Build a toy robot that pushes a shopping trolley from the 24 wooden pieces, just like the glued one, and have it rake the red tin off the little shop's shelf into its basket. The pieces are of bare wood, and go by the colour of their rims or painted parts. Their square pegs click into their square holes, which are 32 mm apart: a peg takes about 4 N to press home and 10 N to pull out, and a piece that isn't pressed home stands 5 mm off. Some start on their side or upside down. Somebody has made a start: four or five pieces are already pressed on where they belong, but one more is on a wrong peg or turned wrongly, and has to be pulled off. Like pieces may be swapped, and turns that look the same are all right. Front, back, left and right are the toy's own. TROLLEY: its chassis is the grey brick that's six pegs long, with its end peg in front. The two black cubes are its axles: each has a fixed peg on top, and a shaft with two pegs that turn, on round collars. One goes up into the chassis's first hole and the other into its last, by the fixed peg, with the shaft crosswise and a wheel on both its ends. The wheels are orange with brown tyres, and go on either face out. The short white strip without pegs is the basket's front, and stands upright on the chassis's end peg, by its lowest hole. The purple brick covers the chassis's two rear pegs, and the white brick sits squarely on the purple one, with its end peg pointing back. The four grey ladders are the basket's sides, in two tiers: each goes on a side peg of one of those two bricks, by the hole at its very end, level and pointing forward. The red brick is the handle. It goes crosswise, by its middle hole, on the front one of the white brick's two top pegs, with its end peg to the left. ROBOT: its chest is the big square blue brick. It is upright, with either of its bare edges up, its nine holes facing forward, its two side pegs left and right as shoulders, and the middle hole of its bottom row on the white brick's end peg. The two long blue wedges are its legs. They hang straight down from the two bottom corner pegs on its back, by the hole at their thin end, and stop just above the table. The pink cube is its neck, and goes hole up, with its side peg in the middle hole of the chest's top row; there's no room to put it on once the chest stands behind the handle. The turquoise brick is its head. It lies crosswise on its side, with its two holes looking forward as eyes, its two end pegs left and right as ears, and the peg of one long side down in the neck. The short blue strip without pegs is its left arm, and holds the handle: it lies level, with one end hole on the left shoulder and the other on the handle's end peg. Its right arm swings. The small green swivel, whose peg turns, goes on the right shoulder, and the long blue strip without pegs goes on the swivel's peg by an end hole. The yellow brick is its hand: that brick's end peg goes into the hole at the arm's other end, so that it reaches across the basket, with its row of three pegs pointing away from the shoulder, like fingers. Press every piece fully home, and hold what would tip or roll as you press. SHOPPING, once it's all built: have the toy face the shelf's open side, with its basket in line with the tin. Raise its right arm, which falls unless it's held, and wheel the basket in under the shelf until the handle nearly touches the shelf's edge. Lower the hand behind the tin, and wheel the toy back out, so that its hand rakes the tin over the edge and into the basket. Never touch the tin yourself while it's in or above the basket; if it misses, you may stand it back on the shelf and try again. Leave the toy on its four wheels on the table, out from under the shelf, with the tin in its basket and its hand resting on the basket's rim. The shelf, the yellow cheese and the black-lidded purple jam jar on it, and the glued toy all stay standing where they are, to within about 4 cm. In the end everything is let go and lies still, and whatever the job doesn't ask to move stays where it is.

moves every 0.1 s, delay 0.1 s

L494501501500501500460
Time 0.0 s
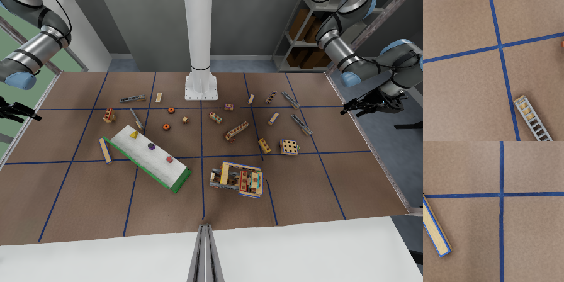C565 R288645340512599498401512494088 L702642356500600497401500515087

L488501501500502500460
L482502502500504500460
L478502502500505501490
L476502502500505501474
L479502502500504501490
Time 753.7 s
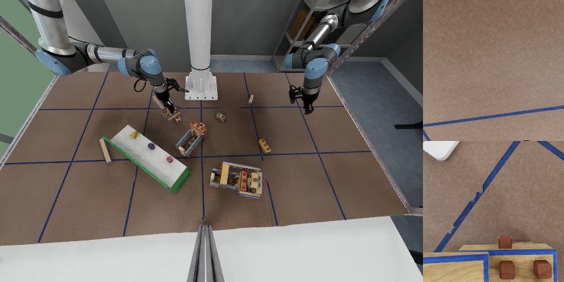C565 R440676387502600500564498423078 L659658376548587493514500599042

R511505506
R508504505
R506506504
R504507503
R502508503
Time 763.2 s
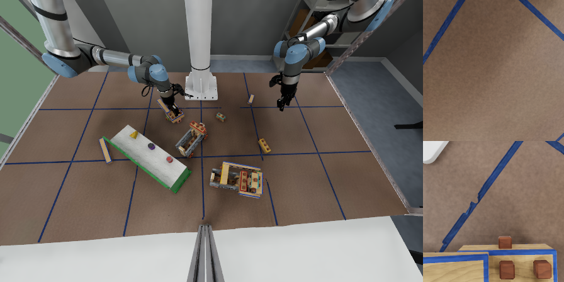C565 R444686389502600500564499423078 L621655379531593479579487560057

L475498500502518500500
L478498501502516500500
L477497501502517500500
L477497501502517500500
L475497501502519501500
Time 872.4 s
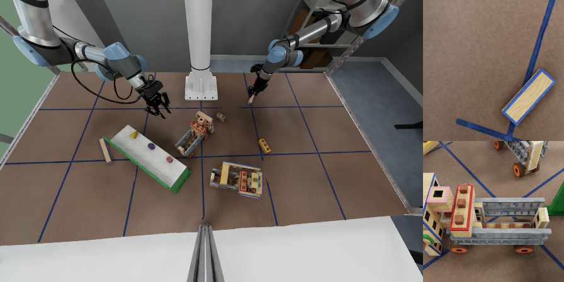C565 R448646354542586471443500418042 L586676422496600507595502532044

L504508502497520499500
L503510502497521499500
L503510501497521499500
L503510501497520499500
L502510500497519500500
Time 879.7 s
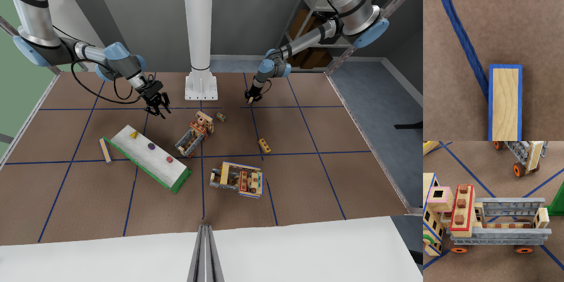C565 R448646354542586471443500418042 L588700427500600499593500463031

hold
hold
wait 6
R505497499501499500489 L501497500
R511494499502499501489 L501494500
R516492498502499501489 L501490500
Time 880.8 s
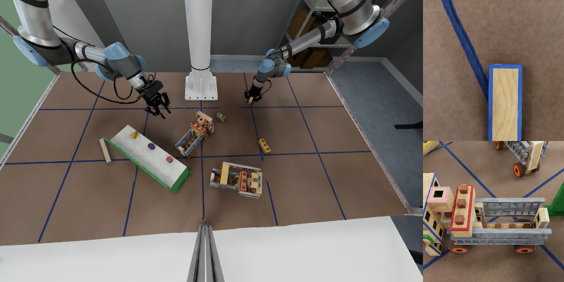C565 R449646354542586472443501418042 L588700427499600499593500463031

R519491497502499502490 L500487500
R520490497503499502494 L500486500
R516492497502499502500 L500489500
R516492497502499503500 L500489499499501499490
R516492497503499503500 L500489498498502499490
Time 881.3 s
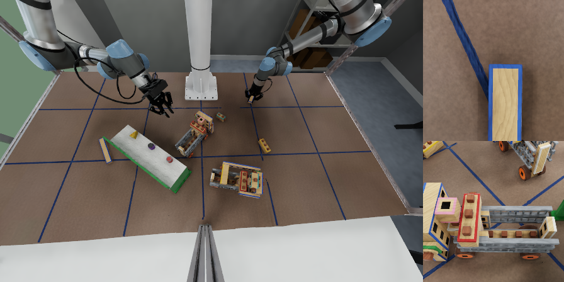C565 R454643353541588474444502417031 L588697428499600499593500463031

R518491497503499503500 L499487497497503498490
R520491497503499503500 L499487497496504498490
R521490497504499504500 L499486497496504498490
R521490497504499504500 L499486497495504498490
R521490497504498504500 L499486497495505498490
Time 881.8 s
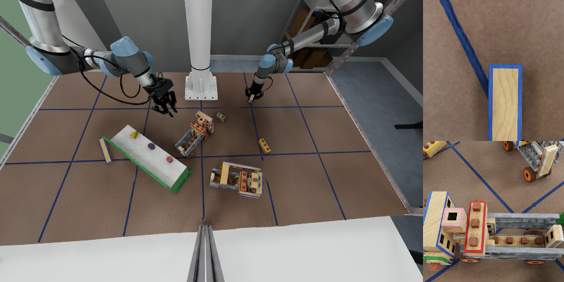C565 R460640352538590478445502416031 L588693427501600496592497460031

R517492497503499503500 L499488497496504498490
R518491497503498503500 L498489496496504498490
R518491497503499503500 L497489495496505498490
R519490497504498504500 L496489494495505498490
R520490497504498504500 L496489494494506498490
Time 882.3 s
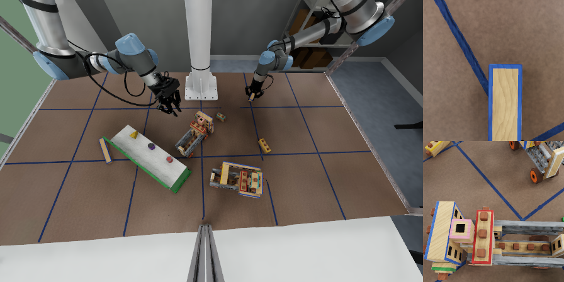C565 R466637352535592482446504416031 L587690426502600491590494456031

R521490497505498505500 L495488493494506498490
R521490496505498505500 L495488493494506498490
R522489496505498505500 L495488493494506497490
R518491497504499504500 L496490494495505498490
R518491497504499504500 L496490494495505498490
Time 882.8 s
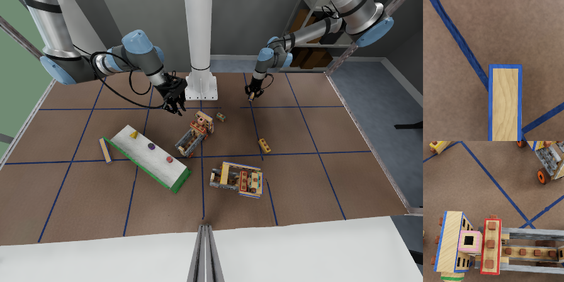C565 R472634351531594487448505415031 L586687424504599484587489451031

R518491497504499504500 L495491493495505498490
R519490497504498504500 L495490492494505498490
R520490497505498505500 L494490491494506497490
R521489497505498505500 L493489491494506497490
R521489497505498505500 L493489491494506498490
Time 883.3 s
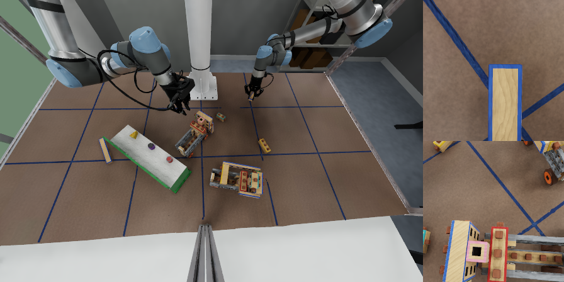C565 R478631350527596492449507414031 L584684422505598479584484447031

R522489497505498505500 L493489491494506498490
R518491497504498504500 L494491493495505498490
R518491497504498504500 L494491492495505498490
R518491497504498504500 L493491492495505498490
R519490497505498505500 L493491491494506498490
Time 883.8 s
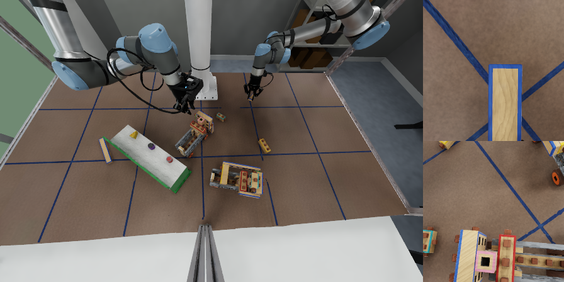C565 R483628349523597497451509414031 L583682419506596473580479444031

R520490497505498505500 L492490490494506498490
R521489497505498505500 L492490490494506498490
R521489497505498505500 L492490490494506498490
R522489497505498505500 L492489490494506498490
R518491497505498504500 L493491492495505498490
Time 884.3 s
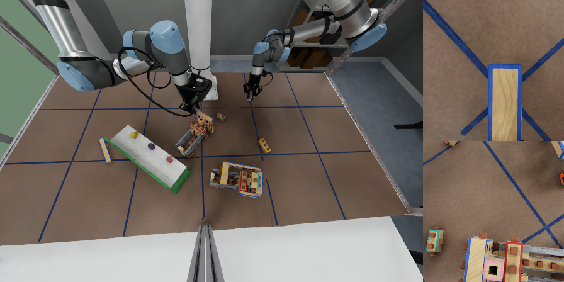C565 R490625348517598502452511413031 L581679416506594466576474440031

R518490497505498504500 L493491491495505498490
R518490497505498505500 L493491491495505498490
R519490497505498505500 L492491490494505498490
R520489497505498505500 L492490489494506497490
R521489497505498505500 L491490489494506497490
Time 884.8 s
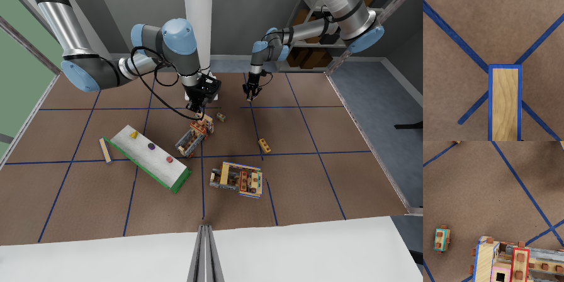C565 R495623348513599508453513413031 L579677414506592461572469438031

R521488497505498505500 L491490489494506497490
R522488497505498505500 L491490489494506497490
R518490497504499504500 L493492491495505498490
R518490497504499504500 L493492491495505498490
R518490497504499504500 L493491490495505498490
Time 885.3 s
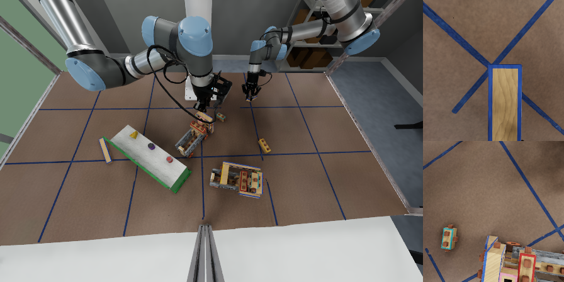C565 R501620347508599513454515412031 L576675411506589455568463436031

R519490497504498504500 L492491490494506498490
R520489497504498504500 L492490489494506498490
R521489497504498504500 L491490489494506498490
R522489497504498504500 L491490488494506498490
R522488497504498504500 L491490488494506498490
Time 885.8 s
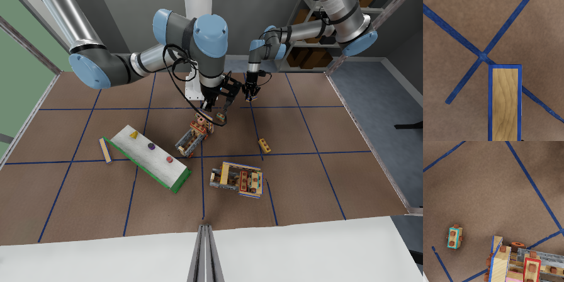C565 R507617346503598517455517412031 L574672408505586450563458434031

R518490497504499504500 L493492490495505498490
R518490497504499504500 L492491490495505498490
R518490497504499503500 L492491490495505498490
R519490497503499503500 L491491489494505497490
R520489497503499503500 L491490488494506497490
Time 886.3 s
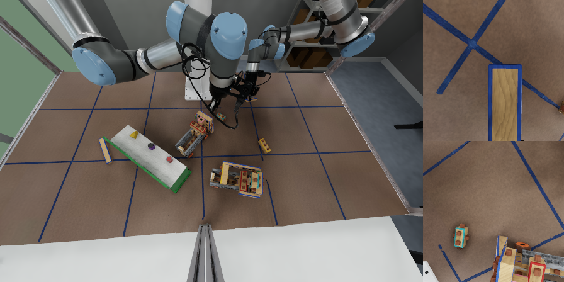C565 R513614345499598522455519412031 L572670405503583445559453434031

R521489497503499503500 L491490487494506497490
R522488497504498504500 L491490487494506497490
R522489497504498504500 L491490488494506497490
R521489497503498503500 L490490486493507497490
R520489498503499503500 L489489484492508497490
